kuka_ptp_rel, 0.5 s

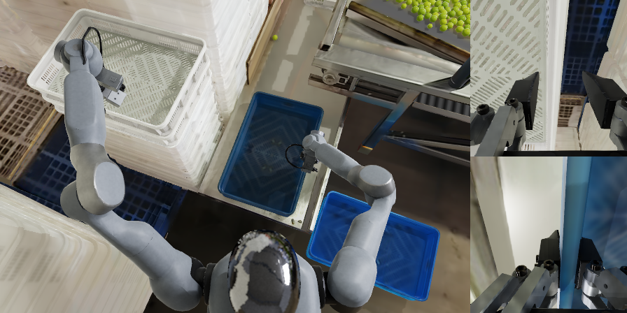R joints 8 63 -79 55 -33 27 -46, 578 -227 50, 13 -4 -99, 31 95 0, 10. L joints -86 -64 146 -52 -51 -33 84, 547 529 658, 10 26 -96, -95 30 -2, 43. Camera 4 0 1534, 38 9 -92, 3 -100 -8

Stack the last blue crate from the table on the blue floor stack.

R: PTP_REL {A1 3.94, A2 -7.79, A3 0.57, A4 11.79, A5 1.92, A6 -1.99, A7 -4.60}
R: GRIP(0.0)
L: GRIP(44.2)
